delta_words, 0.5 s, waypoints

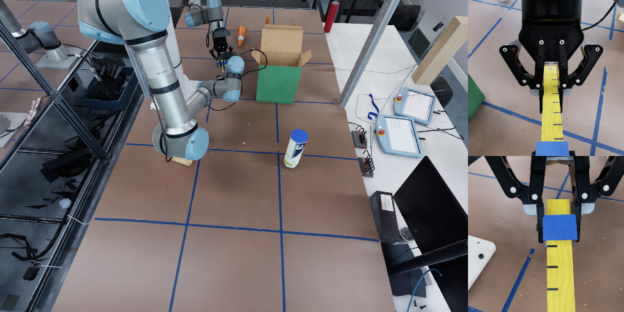R -42 864 1130, -17 76 63, 96 0 26, 23. L -62 820 1212, 14 83 -53, -97 0 -26, 30. Camera 995, 0 82 57, 100 0 0

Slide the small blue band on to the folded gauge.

R right 0 close 23 L right 7 down 11 near 27 close 30
